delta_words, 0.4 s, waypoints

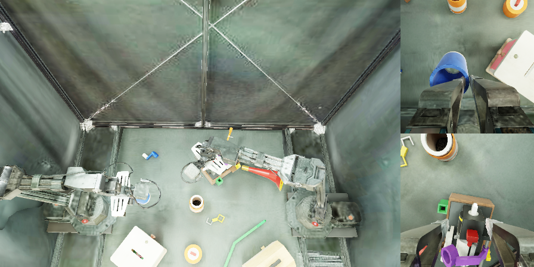R 37 1075 387, -6 100 -2, -72 -3 69, 50. L -238 1008 234, 29 96 -1, -1 -1 -100, 4. Camera 1245, 1 89 45, 100 -1 0

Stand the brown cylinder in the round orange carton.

R right 18 up 1 away 32 tipnear 4 cw 10 tipleft 3 open 1 L right 0 tipaway 0 close 4
